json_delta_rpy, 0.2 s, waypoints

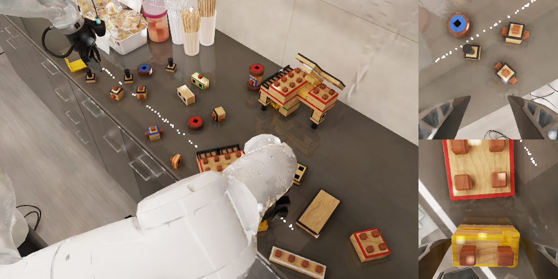R 462 -264 20, 0 0 -100, 83 -56 0, 74. L 450 409 130, 26 1 -97, -46 -88 -13, 43. Camera 133 -458 807, 42 46 -78, 74 -67 0

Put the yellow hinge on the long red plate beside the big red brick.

{"right": {"position": {"x": -0.5, "y": -0.7, "z": -4.2}, "rotation": {"roll": -0.1, "pitch": 0.0, "yaw": 0.0}, "grip": 0.45}, "left": {"position": {"x": -0.1, "y": -0.1, "z": -0.1}, "grip": 0.58}}
